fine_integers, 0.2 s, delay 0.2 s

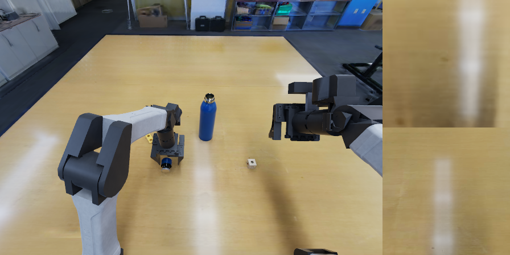R 330 -252 213, 71 1 -71, -1 -100 -2, 74. L 349 127 26, 14 0 -99, -1 -100 0, 73. Camera -14 43 617, 69 -1 -73, -1 -100 1
33028,-25205,21264,-28881,258,-11956,7383,34875,12748,2572,-31328,197,-2184,7300

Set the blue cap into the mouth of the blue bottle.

33022,-25204,21251,-28883,257,-11948,7383,34699,13466,2002,-31300,93,-2034,7300
